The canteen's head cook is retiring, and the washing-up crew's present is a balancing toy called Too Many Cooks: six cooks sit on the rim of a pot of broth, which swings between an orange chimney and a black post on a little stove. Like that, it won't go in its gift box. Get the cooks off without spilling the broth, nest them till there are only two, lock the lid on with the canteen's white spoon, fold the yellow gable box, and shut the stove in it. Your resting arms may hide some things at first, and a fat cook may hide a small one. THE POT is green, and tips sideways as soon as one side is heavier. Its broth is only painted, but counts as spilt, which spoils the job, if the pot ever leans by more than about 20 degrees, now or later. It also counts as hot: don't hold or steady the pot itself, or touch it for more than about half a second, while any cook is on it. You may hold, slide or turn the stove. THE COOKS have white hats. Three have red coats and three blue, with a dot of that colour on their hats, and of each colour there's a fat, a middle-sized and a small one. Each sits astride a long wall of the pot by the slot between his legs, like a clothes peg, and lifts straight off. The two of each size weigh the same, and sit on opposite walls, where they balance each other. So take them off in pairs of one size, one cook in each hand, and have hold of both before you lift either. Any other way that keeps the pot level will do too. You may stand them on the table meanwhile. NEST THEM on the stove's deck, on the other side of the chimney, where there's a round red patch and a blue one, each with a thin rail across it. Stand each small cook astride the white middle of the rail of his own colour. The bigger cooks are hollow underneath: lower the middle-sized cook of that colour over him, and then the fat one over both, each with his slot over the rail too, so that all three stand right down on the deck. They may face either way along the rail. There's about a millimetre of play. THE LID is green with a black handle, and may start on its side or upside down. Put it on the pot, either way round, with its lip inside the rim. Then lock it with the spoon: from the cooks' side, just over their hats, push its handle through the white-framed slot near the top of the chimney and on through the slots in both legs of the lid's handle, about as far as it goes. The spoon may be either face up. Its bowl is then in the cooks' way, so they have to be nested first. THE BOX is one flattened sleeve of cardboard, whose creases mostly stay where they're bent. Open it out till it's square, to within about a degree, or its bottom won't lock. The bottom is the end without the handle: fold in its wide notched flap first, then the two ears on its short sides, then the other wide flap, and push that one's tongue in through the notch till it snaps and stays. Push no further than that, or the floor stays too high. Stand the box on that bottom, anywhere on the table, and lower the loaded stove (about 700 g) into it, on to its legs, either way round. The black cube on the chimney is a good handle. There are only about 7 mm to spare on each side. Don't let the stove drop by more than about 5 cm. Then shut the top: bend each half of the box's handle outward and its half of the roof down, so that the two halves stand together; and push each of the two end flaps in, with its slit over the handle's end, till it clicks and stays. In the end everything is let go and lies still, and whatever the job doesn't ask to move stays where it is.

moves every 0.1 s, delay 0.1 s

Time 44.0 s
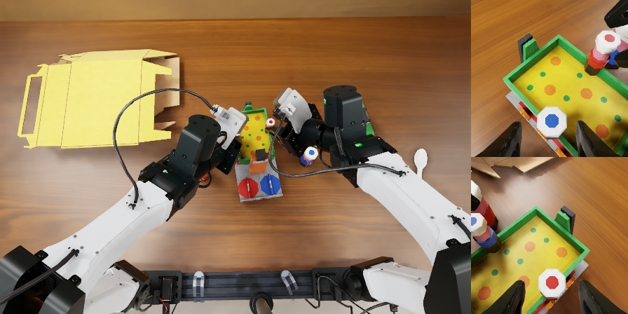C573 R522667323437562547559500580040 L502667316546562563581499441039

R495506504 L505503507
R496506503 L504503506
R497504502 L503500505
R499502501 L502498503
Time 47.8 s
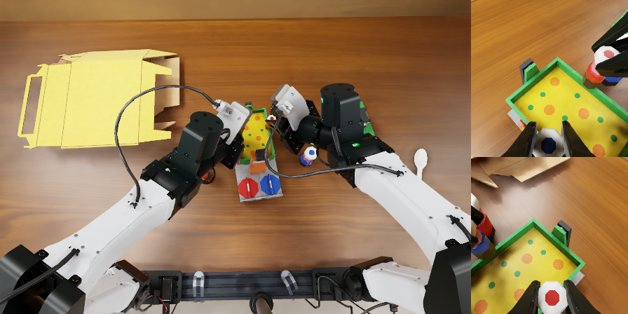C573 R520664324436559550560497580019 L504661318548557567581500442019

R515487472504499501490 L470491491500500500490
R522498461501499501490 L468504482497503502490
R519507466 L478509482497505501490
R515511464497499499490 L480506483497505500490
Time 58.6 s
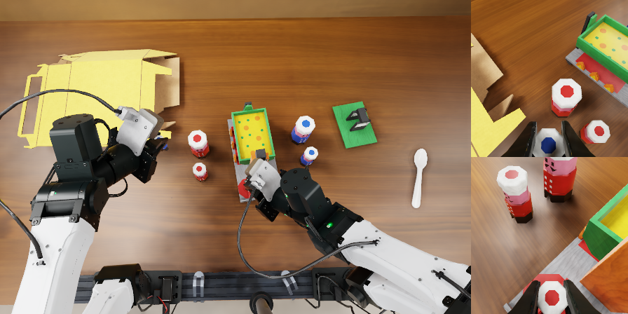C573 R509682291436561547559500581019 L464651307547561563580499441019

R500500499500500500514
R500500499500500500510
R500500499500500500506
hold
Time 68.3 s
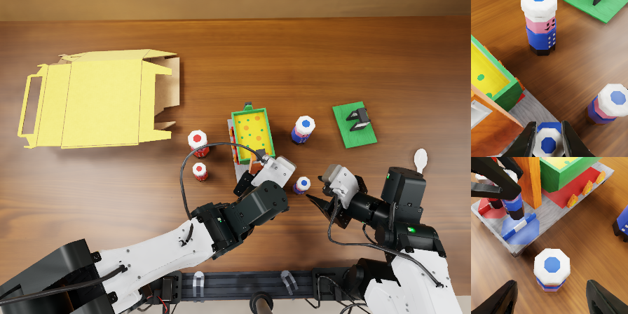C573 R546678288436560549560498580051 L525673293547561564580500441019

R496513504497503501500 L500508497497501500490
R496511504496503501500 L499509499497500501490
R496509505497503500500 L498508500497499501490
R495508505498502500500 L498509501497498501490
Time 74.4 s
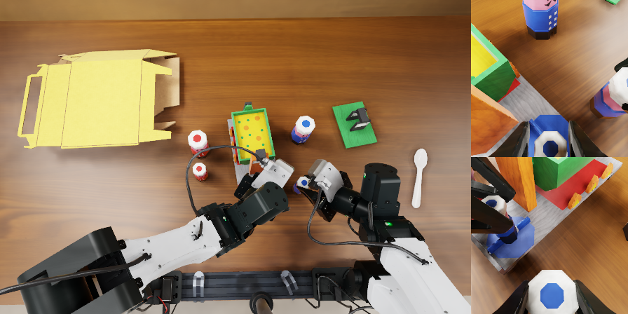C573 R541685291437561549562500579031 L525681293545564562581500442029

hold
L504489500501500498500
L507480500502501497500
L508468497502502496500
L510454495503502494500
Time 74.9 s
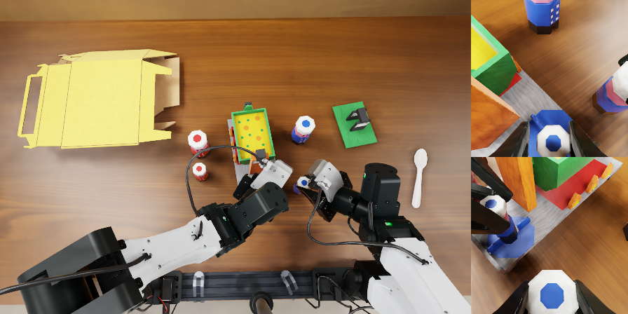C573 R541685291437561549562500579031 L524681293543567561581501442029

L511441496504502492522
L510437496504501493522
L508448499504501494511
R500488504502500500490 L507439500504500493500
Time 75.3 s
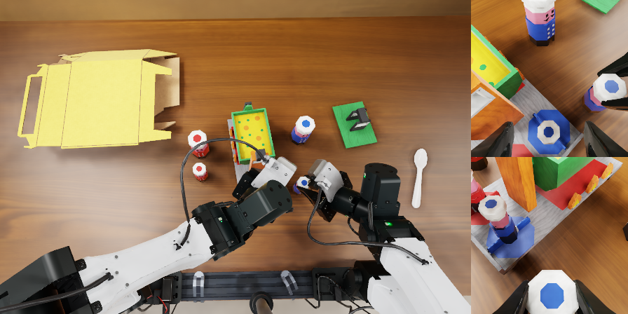C573 R541685291437561549562500579031 L525668291545565561581500441050

R500475508504500500490 L504431499503501495500
R496457508505500500490 L503417500503500493500
R492441511507500501490 L503409503504500491500
R482428510508499501490 L493420502504501491500
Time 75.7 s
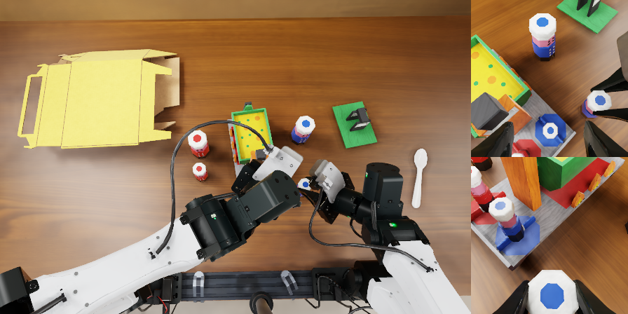C573 R541679290438562547562502579031 L523649291544566561581500442050

R475425507506499502490 L485431501503501492500
R470435506504500502490 L474450499502502494500
R469446507503502502490 L469461500502503495500
R476462506501503501490 L473473498502504497500
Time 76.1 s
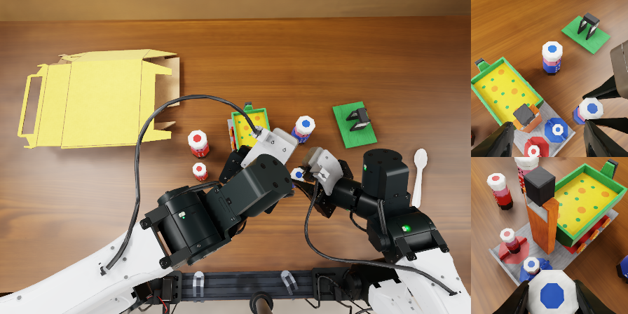C573 R531660290435560546557499582031 L515635292544564563583498444050

R482476507500504501490 L472482496502505497500
R484485507500504500490 L469490496502506498500
R482488507 L461497495501506499500
R487485508503502501490 L474501493500506500500
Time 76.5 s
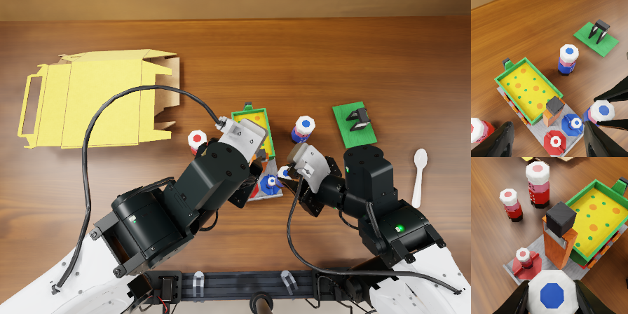C573 R525659290436563544558501582031 L503631293544562565584498445050

R492491510503502501490 L476502492500507500500
R494497510503502501490 L472503493501507500500
R493505508501501501490 L464503494501507499500
R495506504 L466505494503508498500
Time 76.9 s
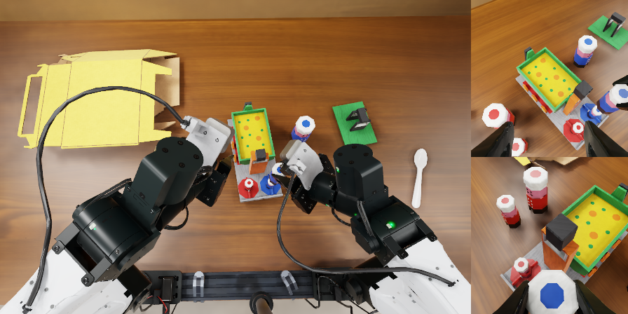C573 R523659293436561547559499580031 L491632294543562566585498447050

R497507500 L469511493503509498500
R497501500 L483510492503510499500
R497499500 L491516492503511498500
R497499500 L494525493503511498500
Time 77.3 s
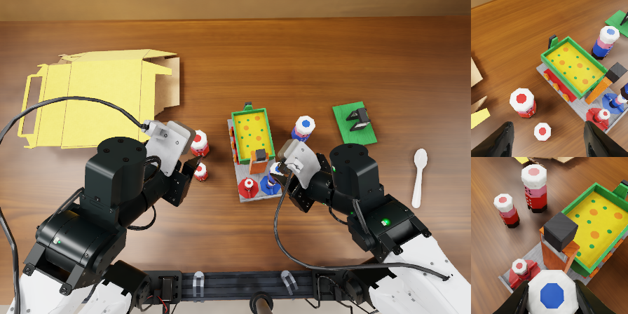C573 R523661293437562547560501580031 L480636294544561566584498446050

R497499500 L495524493502509499500
L502526493502509499500
L505528495503508498500
L504534495502506498500
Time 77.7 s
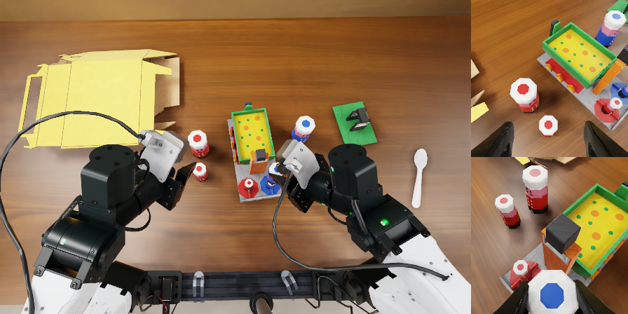C573 R522661292437562546560501580031 L477647294546561565583498444050

L503538495501505499500
L503538496501504499500
L503537497500504499500
L503528497500503499500
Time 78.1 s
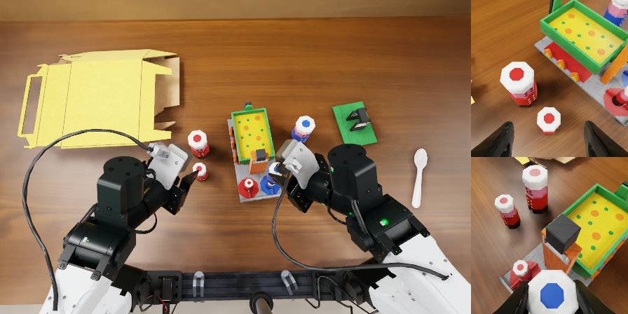C573 R522661292437562547560501580031 L476660294546561565582498443050

L503523497501503499500
L503521497501503499500
L503521496500503500500
L503518497500503500500
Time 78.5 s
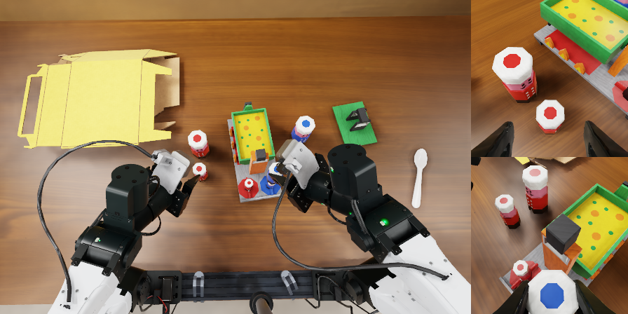C573 R522661292437562547560501580031 L476669294546560565582499443050

L502514498501503500500
L502511498
L502510498
L502508498
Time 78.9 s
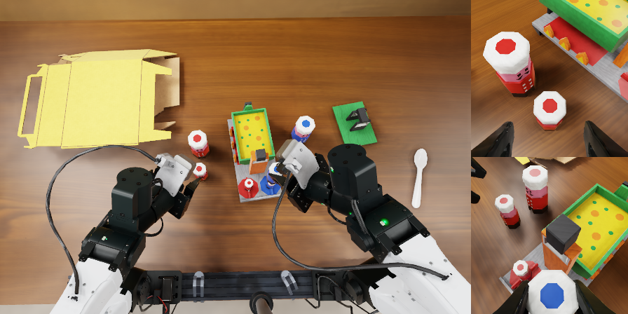C573 R522661292437562547560501580031 L476673294546561565582499443050

L502509498
L502508498
L502506498
L502503498
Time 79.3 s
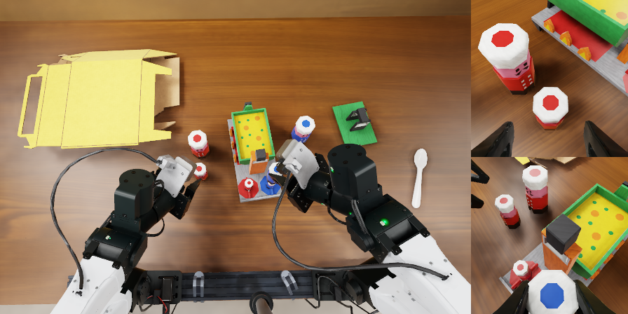C573 R522661292437562547560501580031 L476676294546561565582499443050

L502500498
L503499498
L503499498
L503500498
L503499498
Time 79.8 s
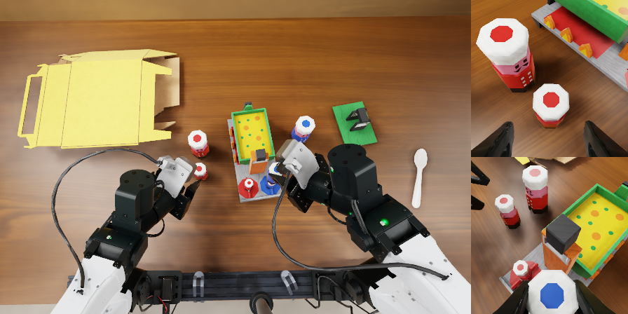C573 R522661292437562547560501580031 L476677293546561565582499443050

L502499499
hold
hold
hold
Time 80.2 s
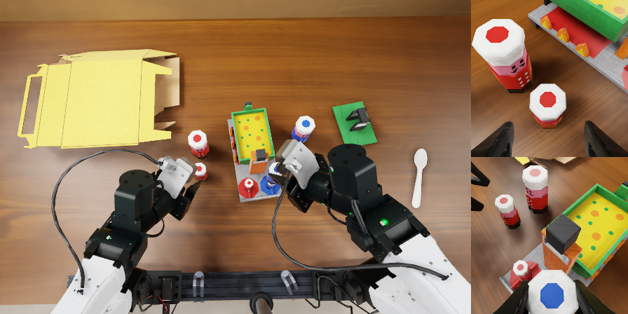C573 R522661292437562547560501580031 L477676293547560564581499441050

hold
hold
hold
R501505499500500499490 L501502502
R502511497498500499490 L503504504
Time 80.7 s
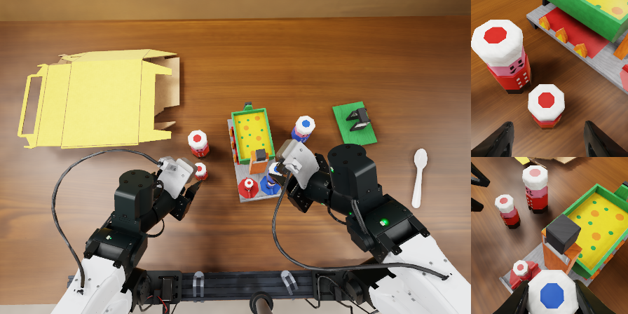C573 R522661293437562547560500580031 L477676293548560565581499441050

R501512498499500499490 L505509507499499500500
R501513498 L506514508498498501500
R502513498 L504512506497497501500
R502511497 L503511505497497501500
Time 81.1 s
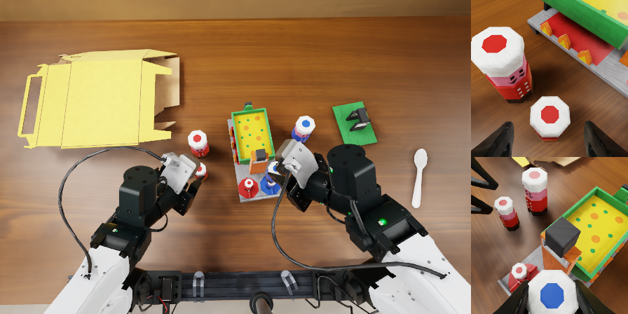C573 R522661293436561547559500580031 L478680296548560564581499441050

R503511497 L503507507
R503510497 L503507507
R503510497 L502506503
R502508498 L502505504499499501500
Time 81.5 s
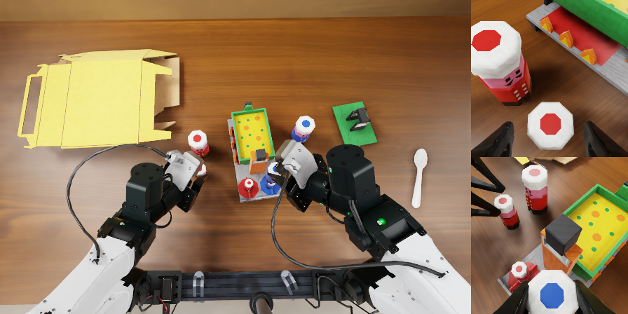C573 R522662293436561547559500580031 L479681298548560564581498441050

R501505499 L502504506
R501503500 L503505506
L503503506
L503501505
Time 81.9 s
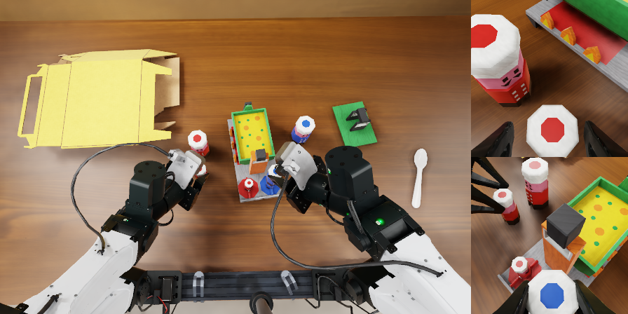C573 R522664292437563546560501580031 L480684299547561563581498441050

L502499503
L502497503
L502496503
L502497503
L502497503
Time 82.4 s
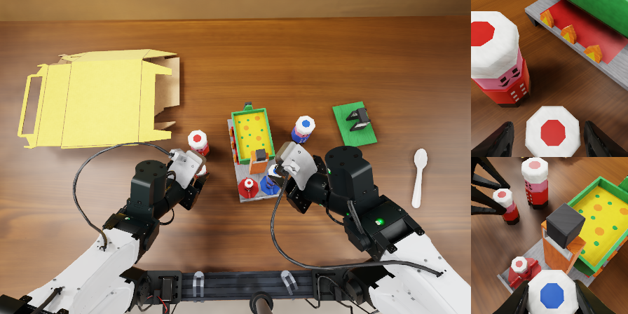C573 R522664292437563546560501580031 L480684299548561563581498441050

L501496503
L500496504
L500496504
L501496503
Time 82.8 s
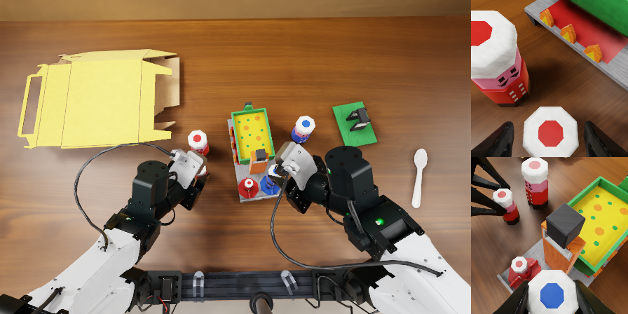C573 R522664292437563546560501580031 L480684299546562564581498442050

L501496503
L501497502
L500498501
hold
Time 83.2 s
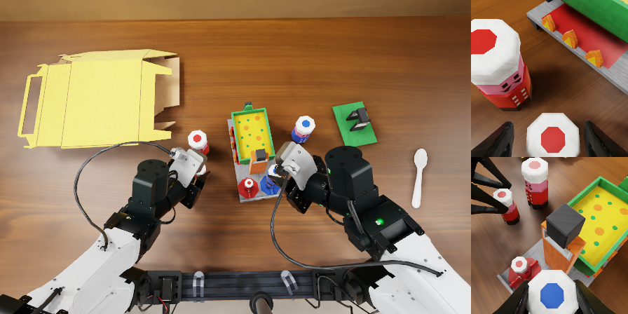C573 R522664292437563546560501580031 L481683300547561564582499442050

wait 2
R500500500
R500502500
R500504500
R501507499
R501508499
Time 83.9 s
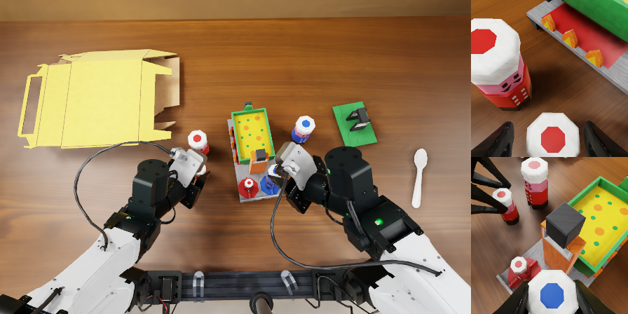C573 R522665292437562546560501580031 L481683300546561564582499442050

R500508499
R500508500
R500509500
R500507499
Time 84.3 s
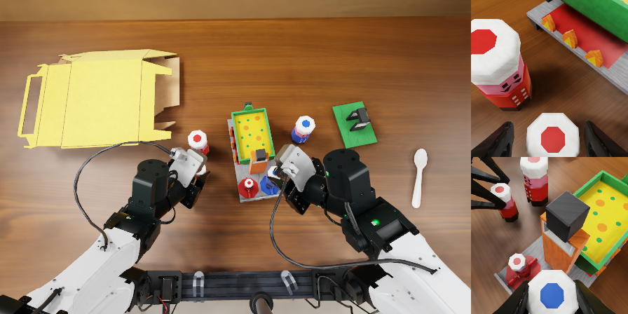C573 R522668292437562546560500580031 L481683300546561564582499442050

R500507499
R500507500
R500507500
R501508499
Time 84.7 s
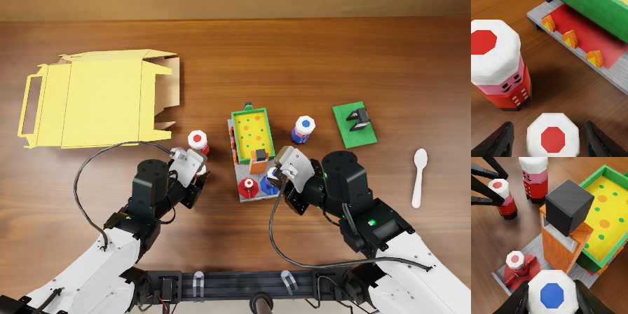C573 R522670292437562546560501580031 L481683300546561564582499442050

R501508499
R500508499
R500508499
R500508500
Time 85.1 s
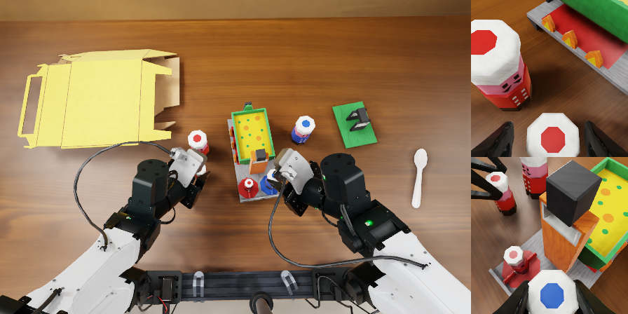C573 R522672292437562546560501580031 L481683300546561564582499442050

R500507500
R500508500
R500508500
R501508499
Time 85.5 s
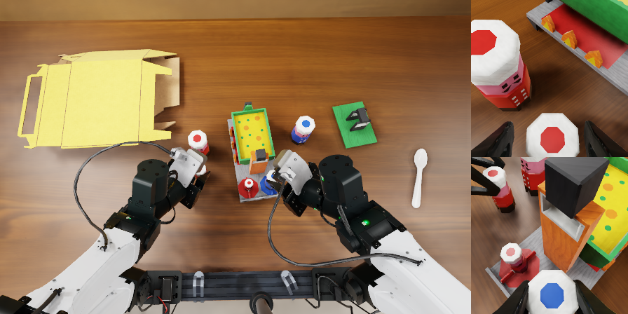C573 R522675292437562546560500580031 L481683300547561564581499442050

R501508499
R500508499
R500507499
R501506499
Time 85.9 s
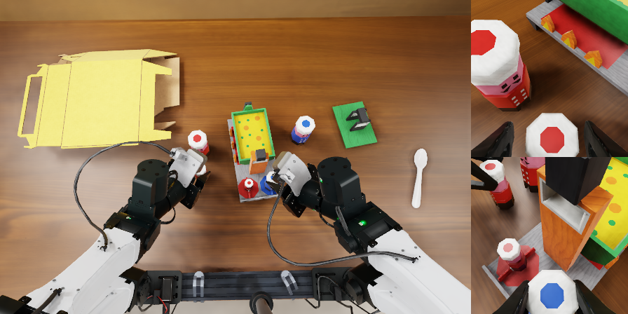C573 R522677292437562546560500580031 L481683300547561564581499442050

R500502500
hold
hold
hold
R500500500500499500514 L500500500501500500471
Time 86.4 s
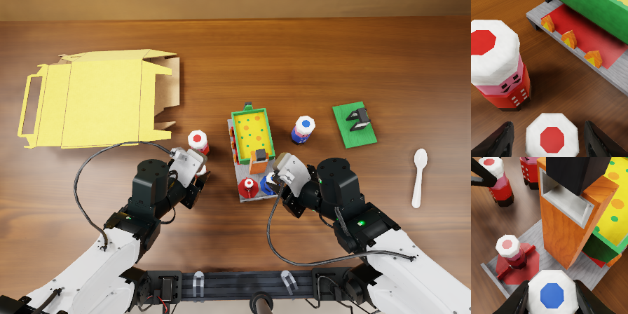C573 R522678292437563546560501580031 L481683300547561564581499442050

R500500500500499500510 L500500500501500500471
R499500500500499500506 L500501500500500500486
L500501500500500500491
L500501500500500500491
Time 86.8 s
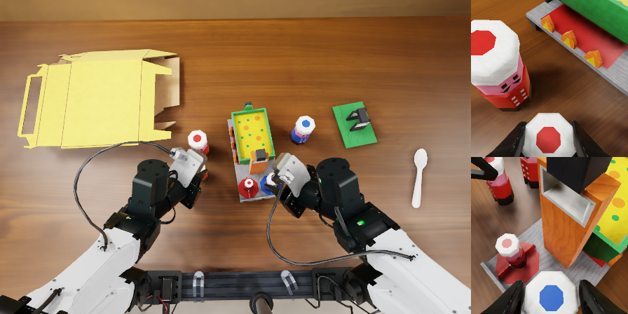C573 R522678292437563546559501580041 L481683300547561564581499442031

L500501500500500500491
R499487503502499502500 L501488505502500499490
R498476506504499503500 L503475509504500499490
R500467505505499503500 L509462506505500498490
R502459505506499504500 L514453504505500498490
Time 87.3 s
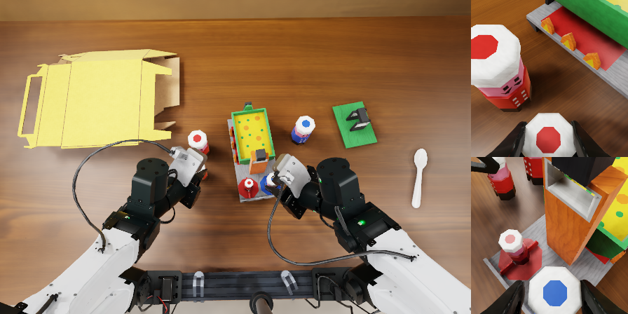C573 R523678291437564544558501581041 L481680300547561564581499442031

R506461508506499503523 L521457497504499499490
R509465511505499503523 L525462495503497499490
R509469512505499502512 L523469495502495499490
R513473519505498502500 L522472496500493500490
